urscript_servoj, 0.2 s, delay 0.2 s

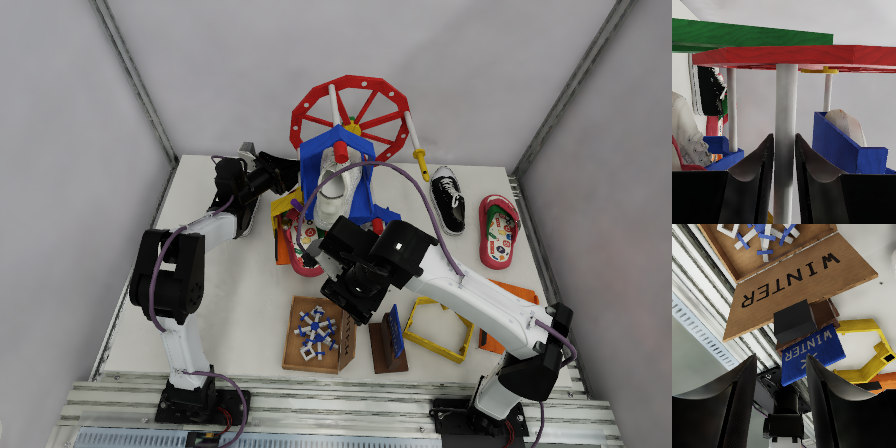R joints 60 98 107 -83 -1 0, 156 -24 234, 12 24 -96, 88 -48 -2, 39. L joints -7 112 70 41 39 -92, 510 117 249, 71 -71 1, 3 5 100, 14. Camera -127 33 931, 57 0 -82, 3 -100 3
servoj([1.0471, 1.7049, 1.8611, -1.4535, -0.0163, -0.0057]) # right
rq_move(140) # right
servoj([-0.1237, 1.9574, 1.2236, 0.7223, 0.6736, -1.6088]) # left
rq_move(213) # left

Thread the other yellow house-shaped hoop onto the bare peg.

servoj([0.9219, 1.4904, 1.6110, -1.4293, 0.0502, 0.2299]) # right
rq_move(136) # right
servoj([-0.1280, 1.9593, 1.2261, 0.7279, 0.6719, -1.6046]) # left
rq_move(255) # left
